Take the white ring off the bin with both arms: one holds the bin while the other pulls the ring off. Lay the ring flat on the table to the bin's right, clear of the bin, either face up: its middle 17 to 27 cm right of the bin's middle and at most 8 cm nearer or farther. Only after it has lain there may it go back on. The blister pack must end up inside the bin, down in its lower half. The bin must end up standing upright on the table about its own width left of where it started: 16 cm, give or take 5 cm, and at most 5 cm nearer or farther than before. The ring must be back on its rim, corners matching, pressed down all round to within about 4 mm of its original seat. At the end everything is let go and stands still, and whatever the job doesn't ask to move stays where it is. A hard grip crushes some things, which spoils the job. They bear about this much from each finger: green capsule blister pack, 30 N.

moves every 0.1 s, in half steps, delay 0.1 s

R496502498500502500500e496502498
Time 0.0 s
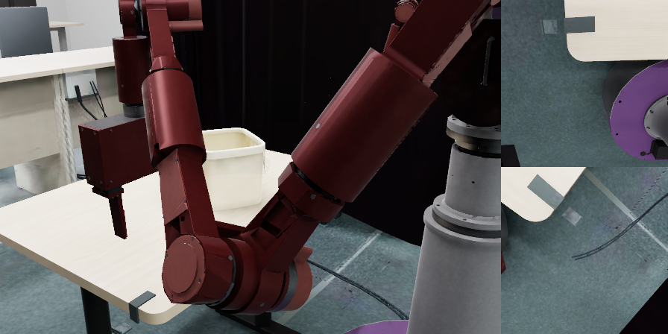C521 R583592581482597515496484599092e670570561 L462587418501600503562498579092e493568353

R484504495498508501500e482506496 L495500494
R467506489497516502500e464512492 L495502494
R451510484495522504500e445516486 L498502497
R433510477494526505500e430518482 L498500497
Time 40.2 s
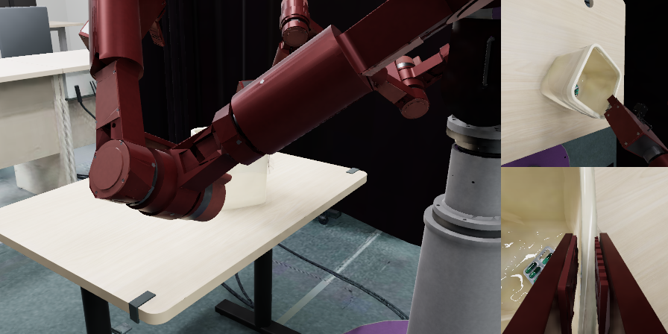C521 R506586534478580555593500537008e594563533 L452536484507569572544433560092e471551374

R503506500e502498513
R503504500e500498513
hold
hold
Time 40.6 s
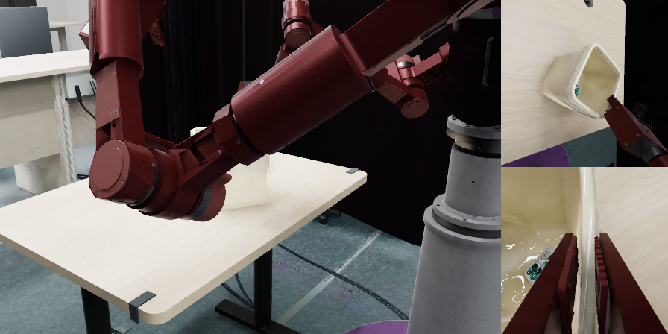C521 R506586534477580555593500537008e594562534 L452536484507569572544433560092e471551374

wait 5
R500494500496500495493
R499486498496500491493
R497486500496500488493
R493484498496500491493
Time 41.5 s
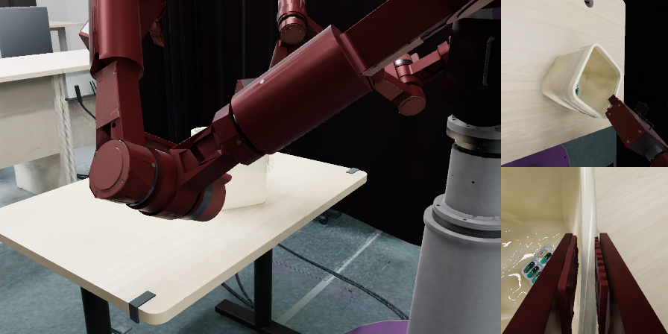C521 R506585535483582554593496537008e592561534 L452536484507569572544433560092e471551374

R496490498498498494493
hold
hold
hold
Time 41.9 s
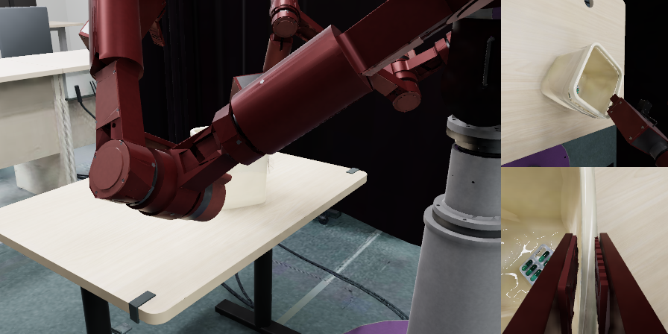C521 R506584535485583553593493537008e589559534 L452536484507569572544433560092e471551374

R503496498
R506490495
R505494496
R502498496499498498493
R502498496
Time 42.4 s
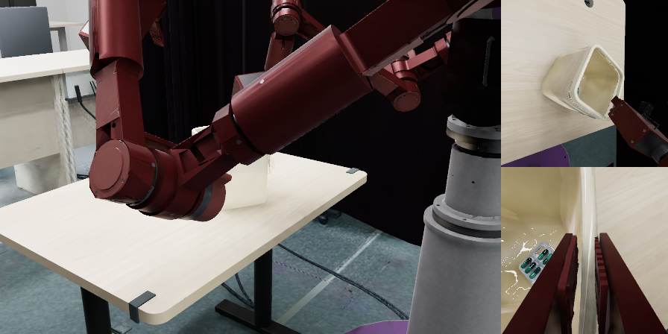C521 R507583534485584553592492538008e589559534 L452536484507569572544433560092e471551374

R503498498
R503498498
R503498498
R503498498
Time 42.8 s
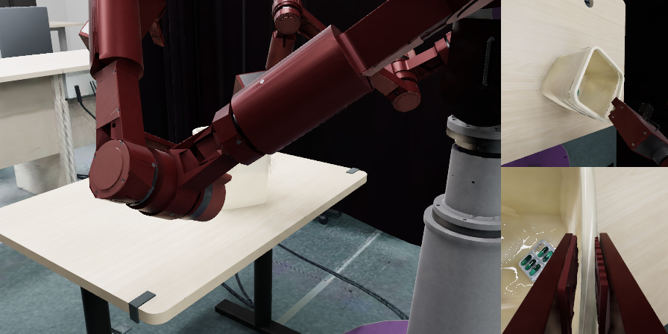C521 R507582533485584552592492538008e589559534 L452536484507569572544433560092e471551374

hold
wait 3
R500502500
R499504498
R497506500501500502493
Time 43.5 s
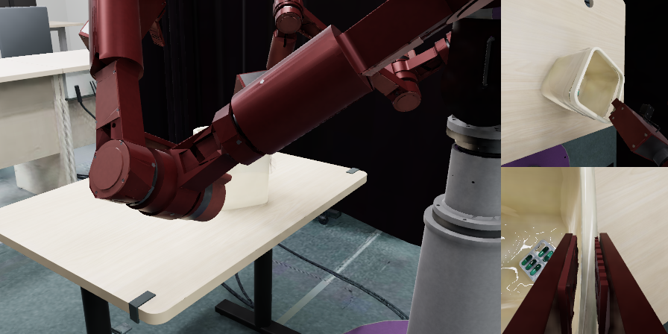C521 R508582533485584552592492538008e590559534 L452536484507569572544433560092e471551374

R498506501501500504493
hold
R499504498
R500506500502500503493
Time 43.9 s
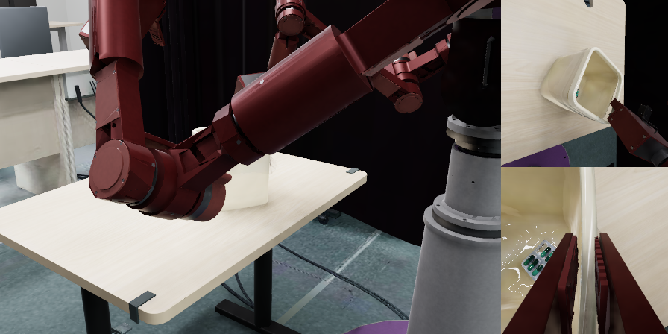C521 R507583532483584552592494539008e590560534 L452536484507569572544433560092e471551374

R500504500
R500504500501500502493
R500504500500500503493
R500504500501500504493
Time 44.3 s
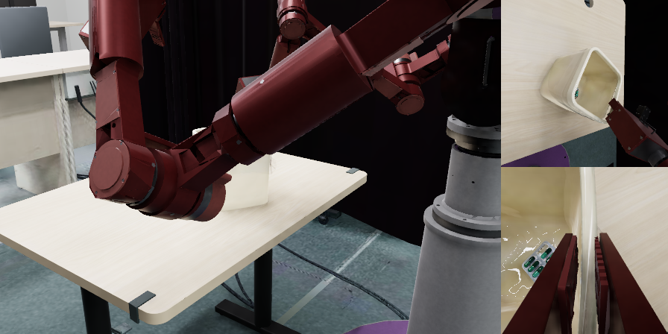C521 R507584532482583553592496539008e591561534 L452536484507569572544433560092e471551374

R500506500
R500506500501500502493
R500504500502500503493
R500504500
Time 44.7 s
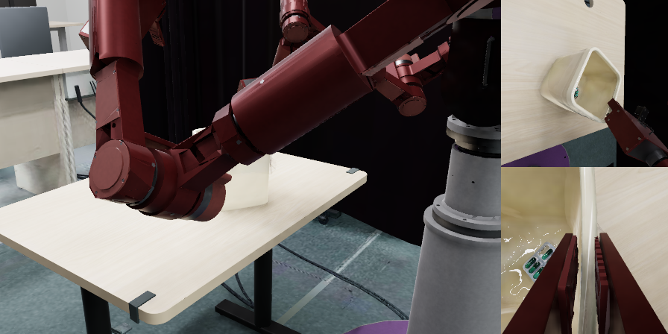C521 R507585532480582554592497539008e593562534 L452536484507569572544433560092e471551374

R501504502500500503493
R501504502
R502506499502500503493
R500506500
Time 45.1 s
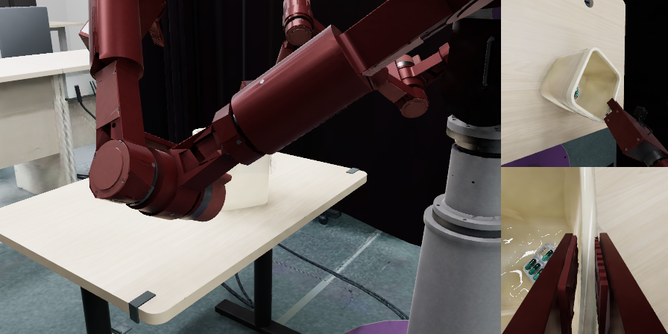C521 R507586532478581554592499539008e594563534 L452536484507569572544433560092e471551374

R500504500
hold
Re500498510
Re500498510
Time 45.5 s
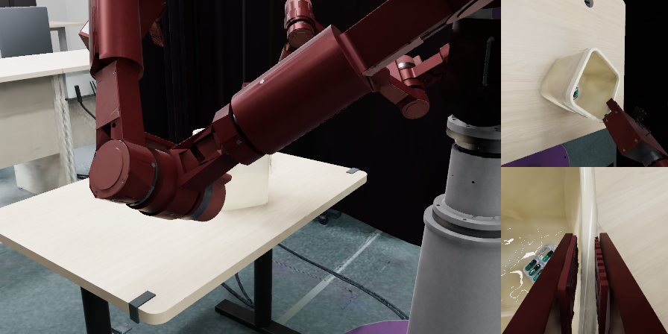C521 R508587532478581555592499539008e594563534 L452536484507569572544433560092e471551374

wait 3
R500504500
R500506500
R500506500
R498506501
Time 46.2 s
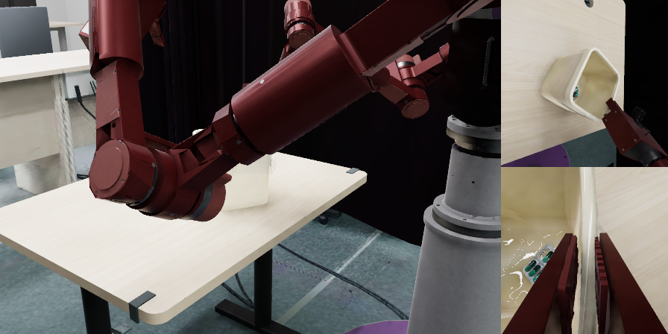C521 R507587533477580555592499539008e595563535 L452536484507569572544433560092e471551374

R500506500
R500506500
R500504500
R500504500500500497493
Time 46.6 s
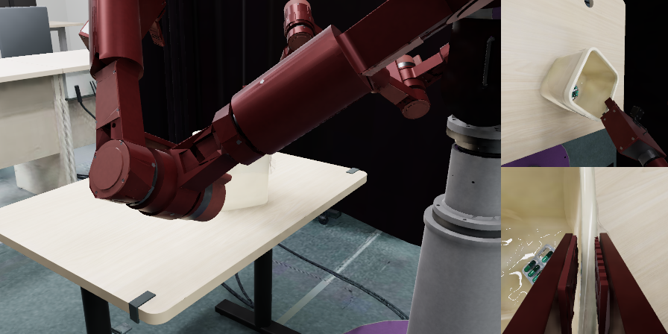C521 R507588533477580555592500538008e595563535 L452536484507569572544433560092e471551374

R500506500
hold
R500504500e496494511
R500506500e496494511
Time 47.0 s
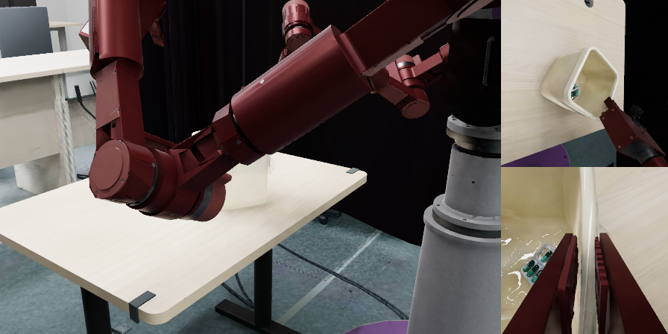C521 R507588533478580555592499538008e594563535 L452536484507569572544433560092e471551374

R500506500
R500506500
R500506500500498497493
R502504499
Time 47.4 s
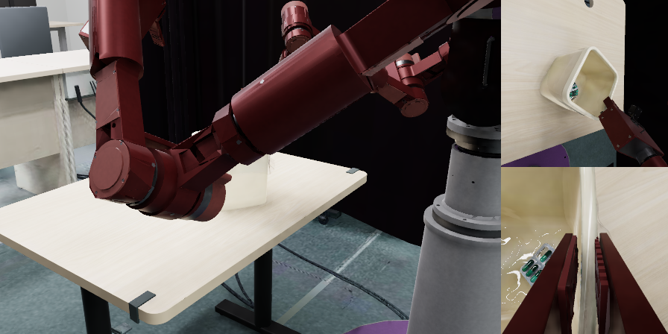C521 R507589533478580556592499539008e594562536 L452536484507569572544433560092e471551374

hold
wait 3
R500486500
R502468499
R499452498
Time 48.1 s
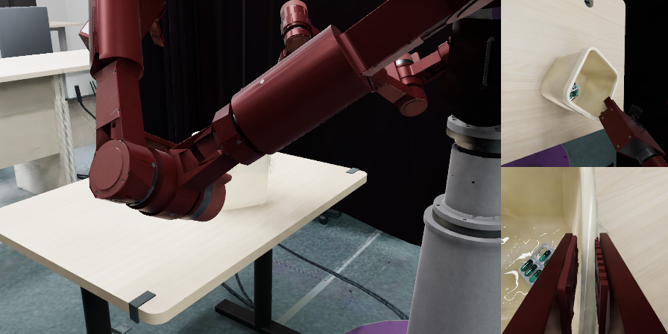C521 R508588533480581555592496539008e593561536 L452536484507569572544433560092e471551374

R497444500
R500468500
R500492500
hold
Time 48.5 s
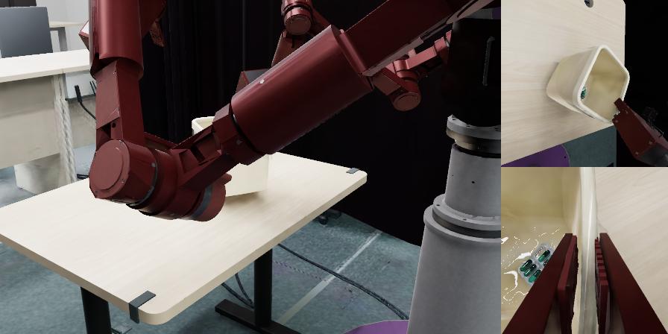C521 R507580533479580556592497539008e589558537 L452536484507569572544433560092e471551374

hold
R479502485500494500493e489492496
R427508449500474500493e468476484
R379516408500454500493e450458473
R365518386500448500493e442448466
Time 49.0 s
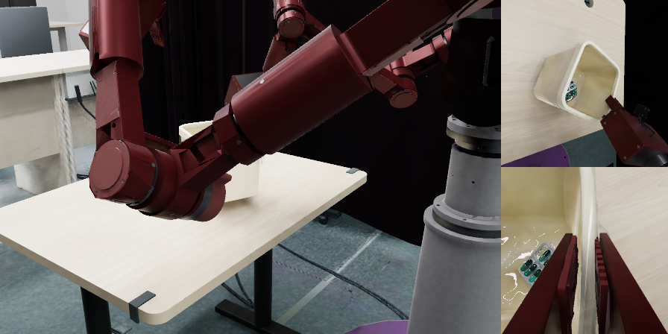C521 R493583523470581550583496556008e585554534 L452536484507569572544433560092e471551374

R385516396500456500493e448450467
R427510432500472500493e468466477
R473502473500490500493e487486490
R495498494
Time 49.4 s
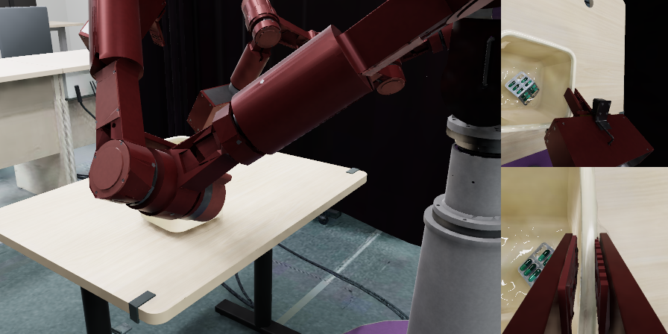C521 R476584507459581542568497573008e577547529 L452536484507569572544433560092e471551374

hold
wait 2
R500510500
R500522500
R500522500e516522478
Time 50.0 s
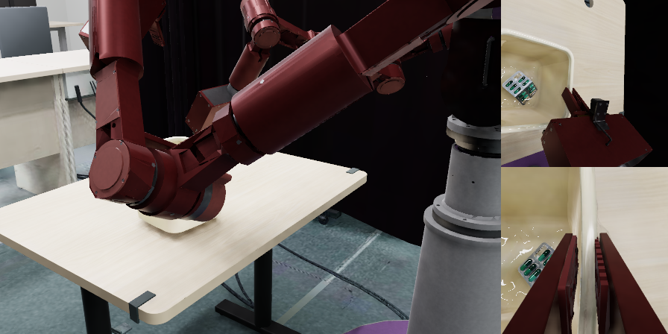C521 R476586507459581542568497573008e578548528 L452536484507569572544433560092e471551374

R502518499e518524474
R503510500500502500532
R502504499500500500532
R500502500500500500516
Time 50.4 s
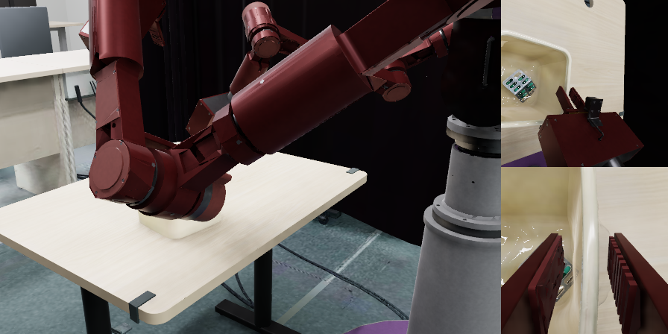C521 R476589508459581543569497572039e580551526 L452536484507569572544433560092e471551374

hold
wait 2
R500476500
R500454500
R519442509500498500520
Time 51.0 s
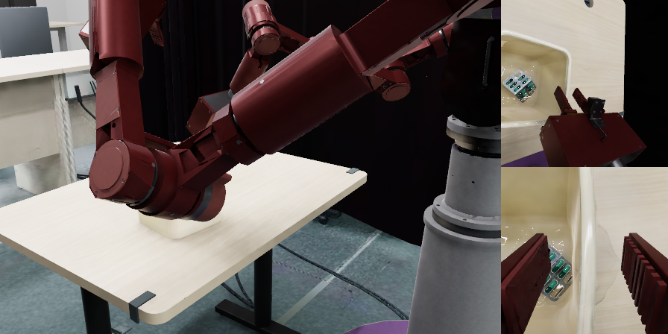C521 R476584508459581543569497572039e579550527 L452536484507569572544433560092e471551374

R540438517500498500520
R551444522500500500505e517516520
R557454530e523522521
R560456528
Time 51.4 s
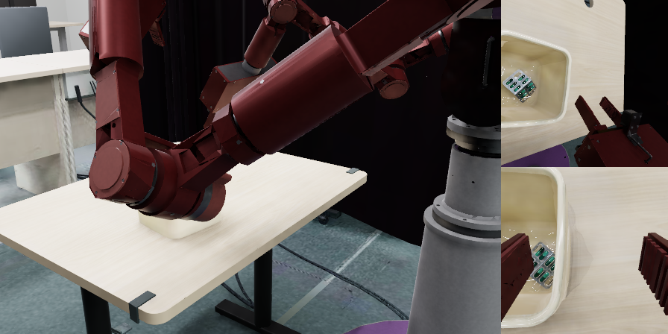C521 R486572511458581542568497573059e581551531 L452536484507569572544433560092e471551374

R561456529
R535474517
R508496504
hold
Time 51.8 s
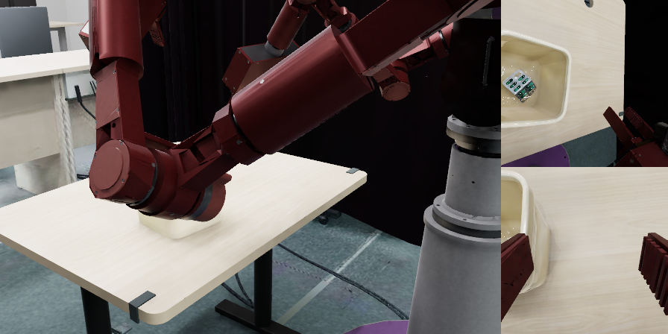C521 R494566516459581543569497573059e583552535 L452536484507569572544433560092e471551374

hold
hold
hold
hold
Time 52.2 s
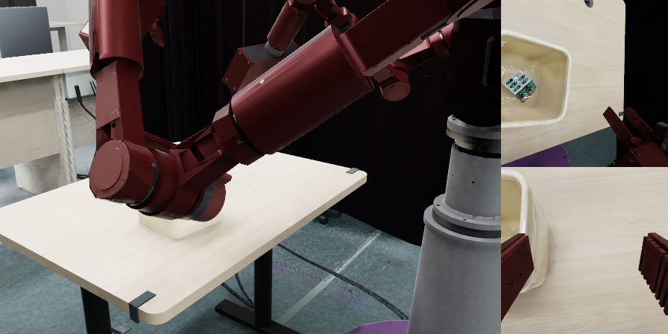C521 R494566516459581543569497573059e583552535 L452536484507569572544433560092e471551374

hold
hold
hold
hold
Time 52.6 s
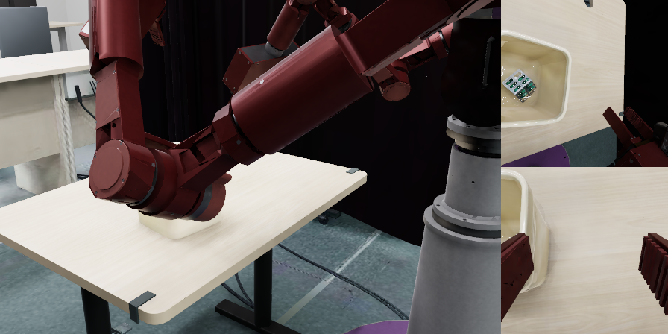C521 R494566516459581543569497573059e583552535 L452536484507569572544433560092e471551374

hold
hold
hold
hold
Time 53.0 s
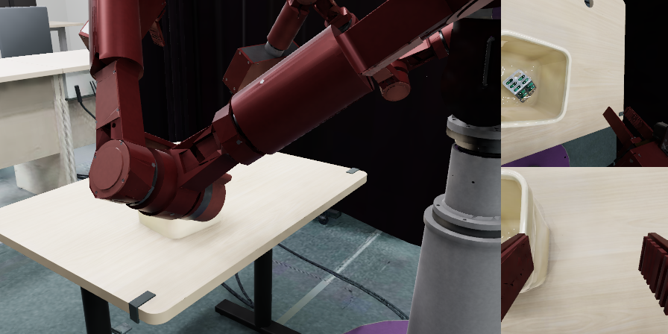C521 R494566516459581543569497573059e583552535 L452536484507569572544433560092e471551374

done
